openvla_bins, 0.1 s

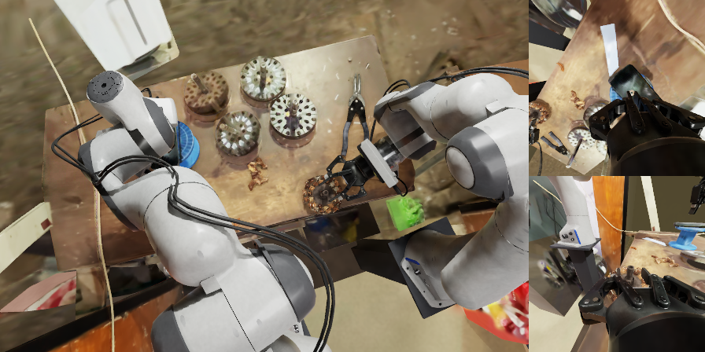R 183 46 1075, -81 55 18, -54 -83 14, 51. L -280 -86 985, 1 22 98, -82 -56 13, 12. Camera 1133, 0 -16 -99

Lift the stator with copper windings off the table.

127 129 130 128 128 128 148 128 128 132 128 128 128 0
